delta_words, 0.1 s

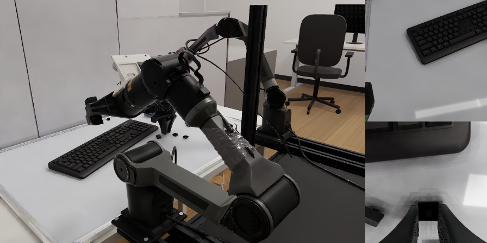R -66 454 1076, -6 100 5, 53 -1 85, 15. L -153 227 631, -56 55 62, 76 5 64, 100. Camera 480, 0 36 93, 100 0 0

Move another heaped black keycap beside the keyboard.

R right 0 tipaway 0 close 3 L right 0
